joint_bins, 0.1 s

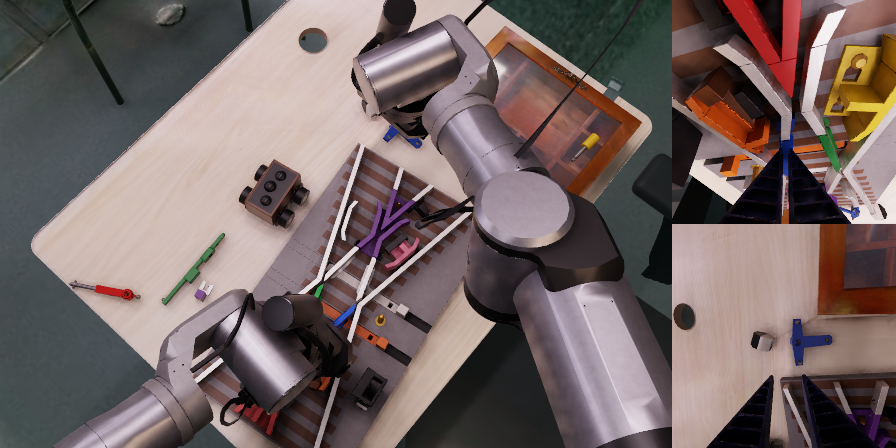R joints -76 -34 65 -13 -81 56 -23, 570 -367 86, 30 -17 -94, -91 -35 -22, 30. L joints -73 13 -82 -69 67 49 -91, 346 -148 31, 8 -33 -94, 97 25 0, 7. Camera 169 -56 1024, 29 -16 -94, -48 -88 0

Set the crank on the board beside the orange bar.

127 129 128 127 127 128 127 78 128 128 128 128 128 128 128 8
